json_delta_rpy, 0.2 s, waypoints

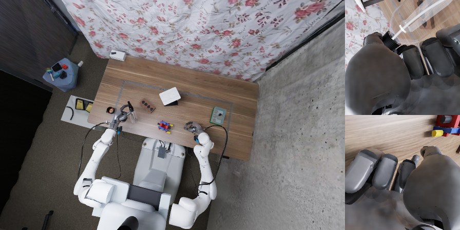R 476 -145 100, -22 74 -63, -69 34 64, 10, tips -23 -160 231, -22 -177 230, 0 -139 141, 17 -145 132, 34 -150 121. L 496 297 184, 59 -75 -28, 53 63 -57, 49, tips -46 140 236, -46 202 235, -8 139 139, 10 147 132, 30 150 125. Camera 310 -83 1305, 19 5 -98, 25 -97 0

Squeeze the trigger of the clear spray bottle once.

{"right": {"position": {"x": -0.1, "y": 0.1, "z": -0.2}, "rotation": {"roll": -0.1, "pitch": 0.0, "yaw": 0.0}, "thumb": {"thumb_x": -0.1, "thumb_y": 0.1, "thumb_z": 0.1}, "index": {"index_x": 0.0, "index_y": -0.1, "index_z": 0.1}, "middle": {"middle_x": 0.0, "middle_y": 0.0, "middle_z": -0.1}}, "left": {"position": {"x": 12.3, "y": 26.4, "z": -0.8}, "rotation": {"roll": 2.8, "pitch": -3.9, "yaw": 5.7}, "grip": 0.00, "middle": {"middle_x": 0.0, "middle_y": -0.1, "middle_z": 0.1}}}
